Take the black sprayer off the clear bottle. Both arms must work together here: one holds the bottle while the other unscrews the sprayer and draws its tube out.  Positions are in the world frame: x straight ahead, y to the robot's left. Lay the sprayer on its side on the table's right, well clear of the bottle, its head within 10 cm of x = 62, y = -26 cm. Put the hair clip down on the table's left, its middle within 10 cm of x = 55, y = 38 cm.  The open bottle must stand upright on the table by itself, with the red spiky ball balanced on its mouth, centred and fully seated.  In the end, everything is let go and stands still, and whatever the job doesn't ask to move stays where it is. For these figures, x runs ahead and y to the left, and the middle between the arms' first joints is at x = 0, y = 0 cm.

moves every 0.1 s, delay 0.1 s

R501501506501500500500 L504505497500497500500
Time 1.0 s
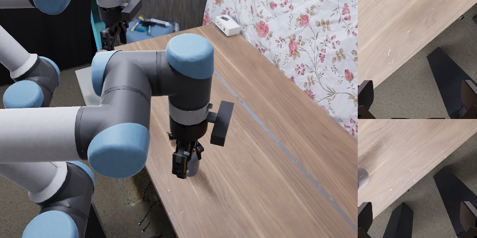C547 R502646354500600502470502405085 L449647465499600498471498404085

R501502511503500500500 L509510494500495500500
R502504525507500500500 L519523487500488500500
R503505535509500500500 L527533483500484500500
R504508550512500500500 L536546476500478501500
R504510557514500501500 L541551473501475501500
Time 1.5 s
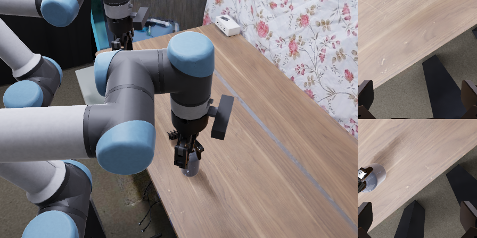C547 R504646363501599511470510405085 L457655460501600498487498401085

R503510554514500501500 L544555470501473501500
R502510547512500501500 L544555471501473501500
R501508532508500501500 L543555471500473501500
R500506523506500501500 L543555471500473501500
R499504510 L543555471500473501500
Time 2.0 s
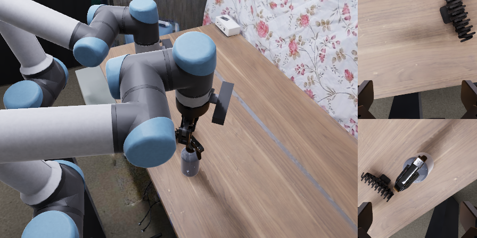C547 R506649384501596528470528409085 L478678446501600499528499404085

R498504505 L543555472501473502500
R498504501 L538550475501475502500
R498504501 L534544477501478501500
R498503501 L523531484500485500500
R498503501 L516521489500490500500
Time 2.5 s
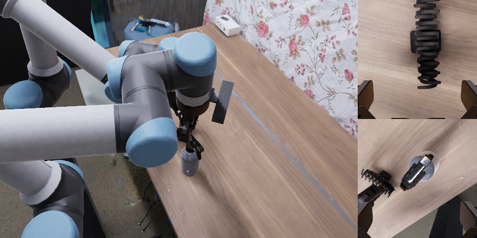C547 R506650385501595530470529409085 L495700434500600500562500422085

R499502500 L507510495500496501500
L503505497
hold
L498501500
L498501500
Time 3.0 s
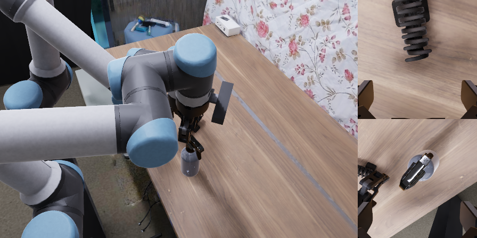C547 R506650386501595530470529409085 L499704432500600500567500426085

hold
L503502505500498500477
L507503509500497500477
L518506520500493500479
L525508528500491500494
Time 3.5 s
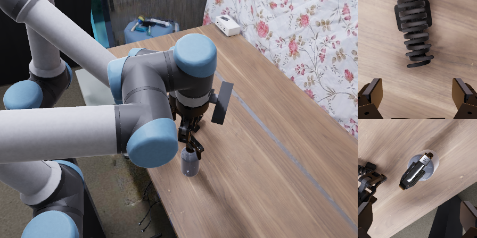C547 R506650386501595530470529409085 L501705435500600500570500428062

L529514532500490500500
L527519530500491500500
L518523520500494500500
L511524512500496500500
L504519504
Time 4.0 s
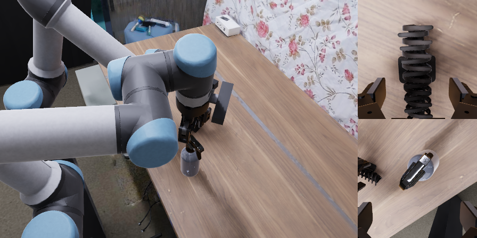C547 R506650385501595530470529409085 L511712445499600500577500437062

L502515503
L500507502500500500460
L499503502500500500460
L499500501500500500460
L499500501500499500460
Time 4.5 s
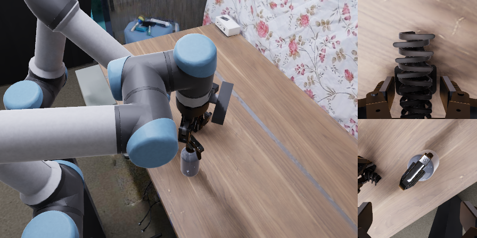C547 R506650385501595530470529409085 L512716446500600500578500437030

L499500501500499500470
L499500501500500500477
L500500501500500500477
L500500501500500500477
hold
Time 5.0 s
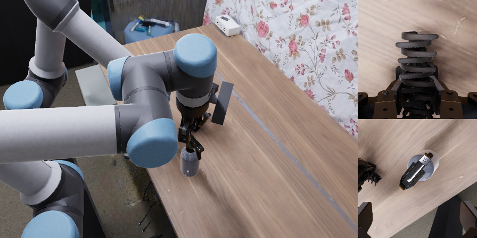C547 R506650385501595530470529409085 L511717446499600500578500437023

hold
hold
L500494500
L500489500
L498483507500506500490
L496480514500511500490
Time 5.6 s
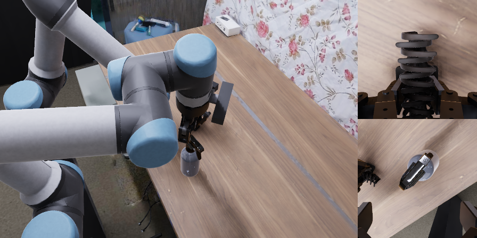C547 R506650385501595530470529409085 L511714447499600500578500437023

L492480529500523499490
L489482539500531499490
L484490551500541499490
L481495556500544500490
L480499560500547500490
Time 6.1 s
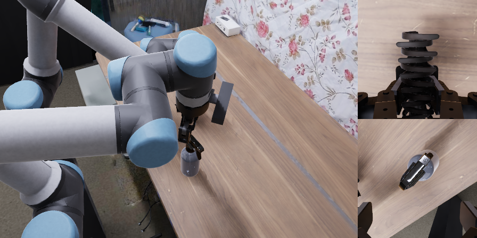C547 R506650385501595530470529409085 L506708463500600500543500410023

L480498560500547500490
L480499560500547500490
L480499560500547500490
L482502556500544500490
L483505552500541500490
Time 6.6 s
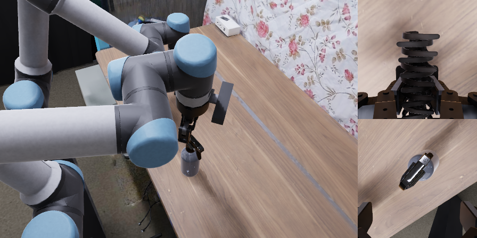C547 R506650385501595530470529409085 L498708490500600500471500404023

L487510539500531500490
L491512530500524500490
L496513515500512500490
L499512508500506500490
L501508501
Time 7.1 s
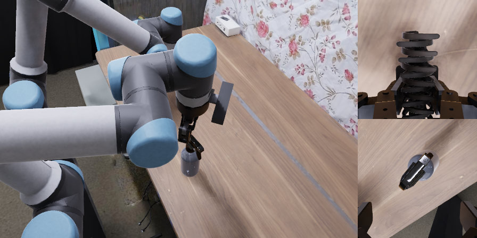C547 R506650385501595530470529409085 L493712505500600500435500424023

L500504500
hold
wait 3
R500502501499501500500 L500503500
R500503502498503500500 L500505500
R500507505497507500500 L500507500
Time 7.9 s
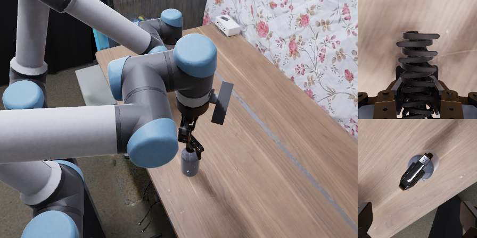C547 R506651386501596529468528409085 L493714505500600500435500424023

R501509506496510500500 L500507500
R501513509494513501500 L500507500500500500537
R501514509493514501500 L500506500500500500537
R500516511493515501500 L499498500500500501537
R500515510494515501500 L499490500500500501527
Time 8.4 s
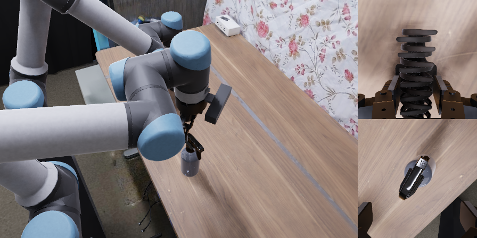C547 R506655389504598522453521414085 L493716505500600500435500424038

R500515511494516502500 L500478495499501499515
R501515510493516502500 L502470490498502497500
R501515511493516503500 L505468474494504492525
R501514511494515502500 L506471461491506490525
R501514511494515503500 L508482443486510485524
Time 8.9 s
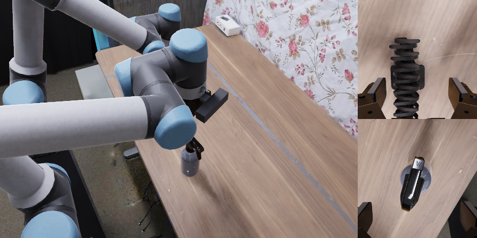C547 R506663393504599510432510427085 L494706500504600495433499426067

R502513511494515503500 L509490434483512483512
R502512510495514503500 L510496426481513482500
R501510509496513502500 L510496425480513483500
R501507507497509501500 L509496425480513484500
R501504506498506501500 L508497426479513484500
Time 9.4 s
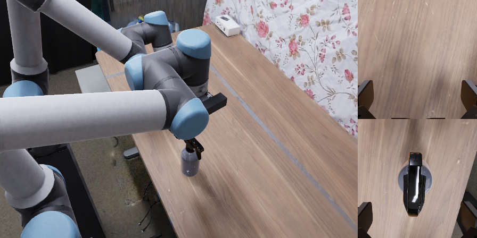C547 R507670397500600501416501445085 L498702466527588461419499441085

R501500504 L508498425478513485500
R501499502 L508499425477513486500
R501498502 L508499425477513488500
R500498502 L507499426477513489500
R500498501 L506499434479512491500
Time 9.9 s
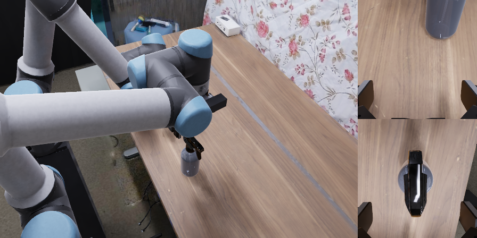C547 R507670398499600501415500447085 L501702435532565431409500458085

R501498501 L505499442481511492500
R501498501 L504500460487507495500
L503500472491505497500
L501500488496502499500
L501500494
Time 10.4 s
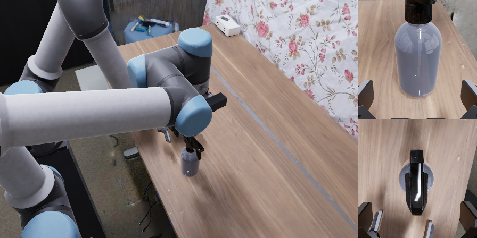C547 R507670398500600501415500447085 L502701414527544414405500470085

hold
hold
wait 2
L502501496
L503502493
L506506485
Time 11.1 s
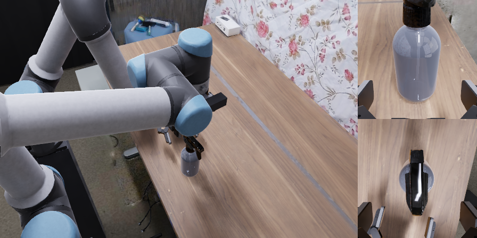C547 R507670398500600501415500447085 L503701413527543414405500470085

R500500500 L507508480
R500501500500501500500 L509512472
L510513469
L510514471
R500501499 L509512476
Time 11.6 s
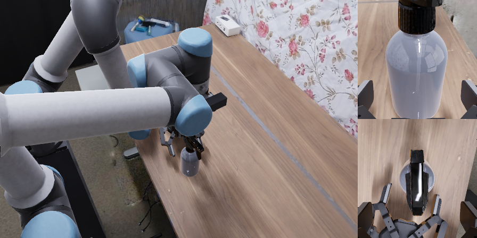C547 R507670398500600501415500448085 L506706402527543414405500470085

R500501499499501500500 L506509484
L504506488
L502501495500500500460
L501498499500500500460
L500497501500500500460
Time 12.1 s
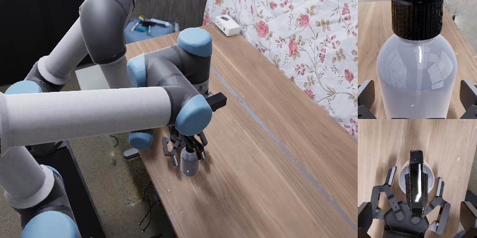C547 R507670398500600500415500448085 L508709396527543414404499470075

L500498501500500500460
L500498501500500500460
L500498501500500499460
L501498500500500499460
hold
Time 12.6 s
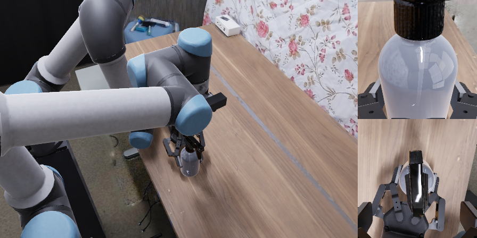C547 R507670398500600500415500448085 L508708396527543414404500470058

hold
hold
hold
R500504500500500500473
R500509500500500500473
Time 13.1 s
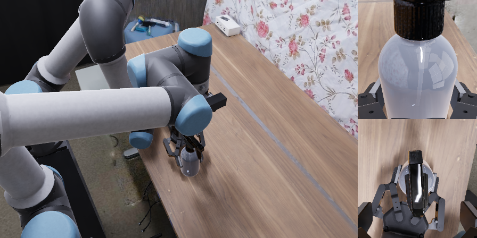C547 R507670398500600500414500448084 L508708396527543414404500470058

R500518500500500500475
R500524500500499500489
R500531500
R500534500
R500531500
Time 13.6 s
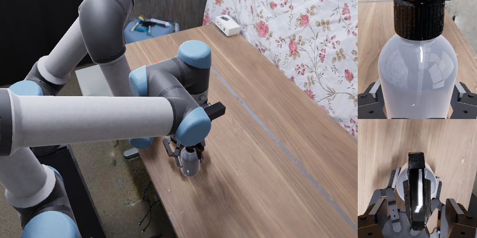C547 R507680398500600500415500448058 L508708396527543414404500470058

R500526500
R500517500
R500512499
R500504499500500500460
R500501500500500500460
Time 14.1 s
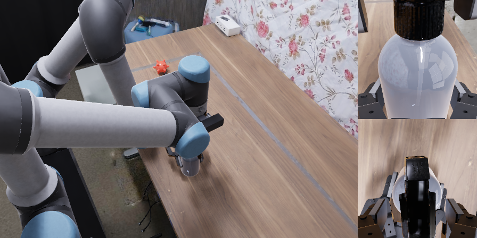C547 R507689398500600500415500448057 L508708396527543414404500470058

R500499500501500500460
R500499500501500500460
R500499500500500500470
R500499501500500500470
R500499501500500500470
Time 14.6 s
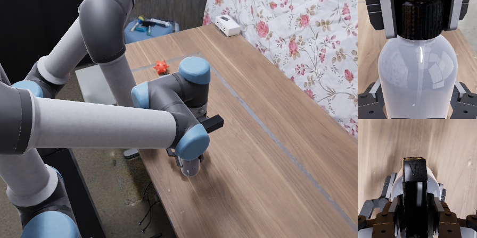C547 R507689398499600500415500448030 L508708396527543414405500470058

hold
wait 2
R500500500500496499490
R500500500500492499490
R500500500500483500490
R500500500500478500490
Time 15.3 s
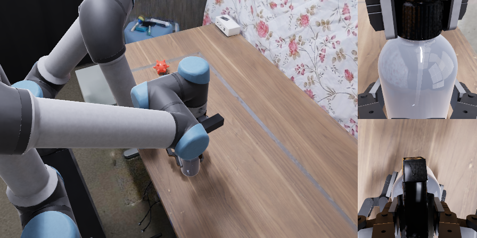C547 R507689398500600500418500442030 L508708396527543414405500470058

R500500500500469500490
R501500500500465500490
R500500500500461500490
R500499500500461500490
R500499500500461500490
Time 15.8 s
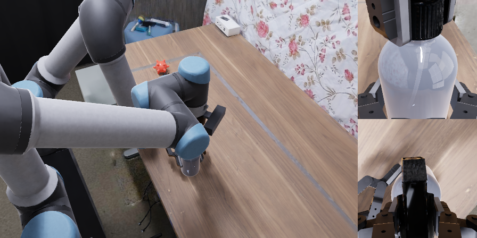C547 R507689398500600500457500410030 L508708396527543414404500470058

R501500500500462500490
R501499500500462500490
R501499501500461500490
R500498500500461500490
R501497500500461500490
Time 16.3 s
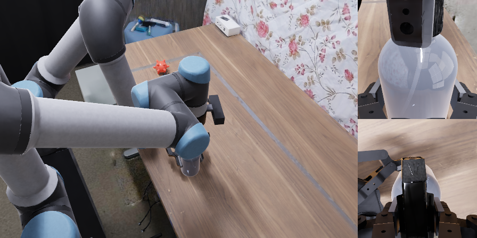C547 R507689398499600500517500401030 L508708396527543414404500470058

R500495500500463500490
R500494501500464500490
R500491501501471500490
R501489501501476500490
R500481500500486500490
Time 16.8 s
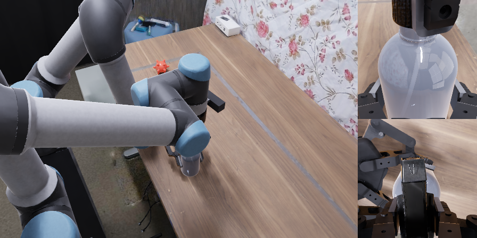C547 R507686398499600500566500424030 L508708396527543414404500470058

R499474500500492499490
R498462499
R497455499
R495448498
R494445497
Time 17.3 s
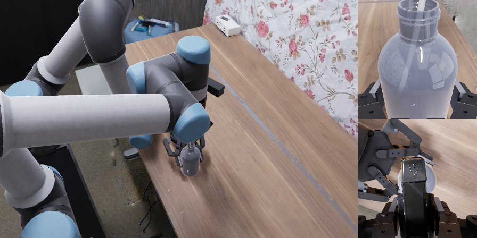C547 R506672397500600500573500431030 L508708396527543414404500470058

R493449496
R494455496
R496469497
R498478498
R499489499
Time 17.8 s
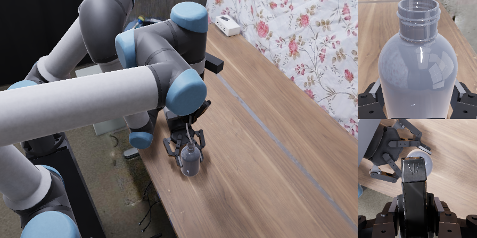C547 R504653396500600500573500431030 L508708396527543414404500470058

R500494499
R500498499
hold
hold
hold
hold
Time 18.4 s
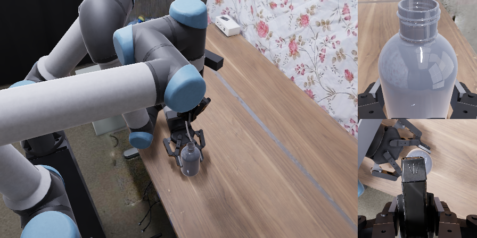C547 R503651395500600500573500431030 L508708396527543414404500470058

R507500499500499500490 L499500501500500500527
R514500498500498500490 L499500501500500500527
R529508497504495498490 L498497506500500500527
R539515496508493496490 L497495510500500500520
R549531495517490493490 L493488523500500501508
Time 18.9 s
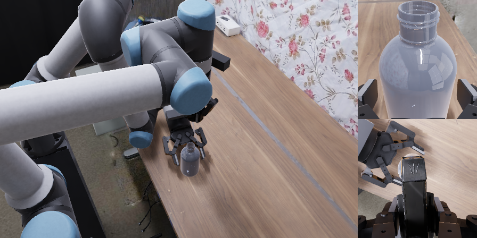C547 R512653394503600504576501435030 L508707398527543414404500470085

R551540495523489490490 L489484531
R551552495529488489490 L486475544503500501500
R549556496532488488490 L485470550506500502500
R547559495534488490490 L485466557511500503500
R546559495535488490490 L486468559514500504500
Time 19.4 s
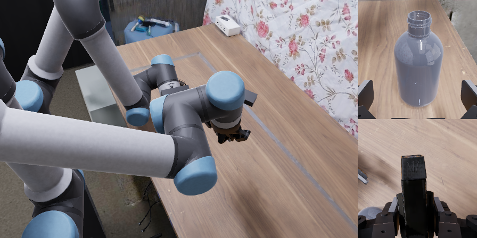C547 R535674392515586548588511453030 L502697417525549417404499470085

R546558495535488492490 L486478564517501505500
R546558496535488493490 L486487568518501505500
R543556496533488495490 L485499572518501506500
R539554496531489496490 L485505573518501505500
R529547496523492498490 L485510574518501505500
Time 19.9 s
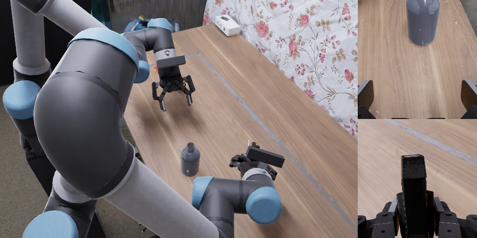C547 R554696390511551585596518477030 L497691444520570431404500472085

R522542497517494499490 L485510575518501505500
R510533499508497500490 L485510575518500506500
R505527499504499500490 L485509575518501506500
R499517500 L484510575518501506500
R499513500 L484511575518501505500
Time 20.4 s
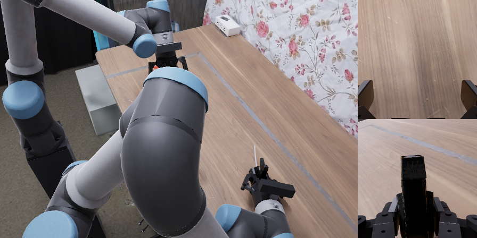C547 R561712389506533594597519487030 L491695478513588454404500473085

R499507501 L484512575518500505500
R499505501 L484512575518501506500
R499502501 L484512575518501506500
R499502500 L484512575518501506500
R499502501 L485511567516500505500
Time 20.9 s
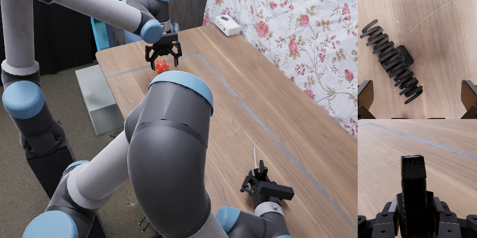C547 R561713389506533594597519487030 L485699512505598482403500475085

R499502501 L487510559514500505500
L490508541510500503500
L493506529507500502500
L496504513
L498503506
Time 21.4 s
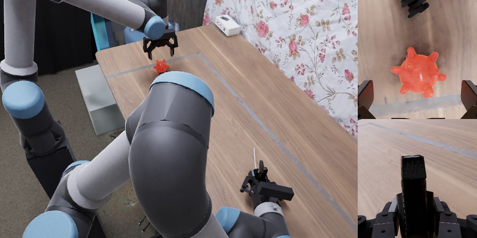C547 R561714389506533594597520487030 L480702533501600500403501475085

L499503501
L499503500
L499503500
L499503500
L499502500
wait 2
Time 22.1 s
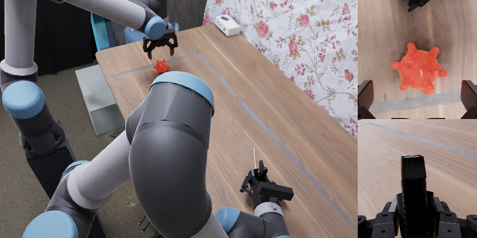C547 R561714389506533594597520487030 L480703534500600501403500475085

hold
R500500499500500500514 L499502500499496501495
R500500498500500500512 L500504499499492501495
R500499494500500500512 L500509498500485500500
R500499491500500500506 L500513498500481500500
R501497481500500499540 L500520497500480500500
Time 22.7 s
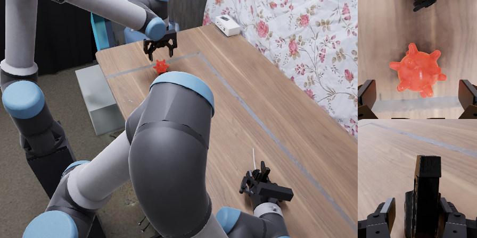C547 R561714388506533594597520487042 L480705534500600500407500463080

R501496473500500499540 L500524497500482500500
R503493463499500499540 L500525498500489500500
R505491460499500499530 L500523499500494500500
R507481460496500499518 L500516499
R507472463493500499507 L500511499
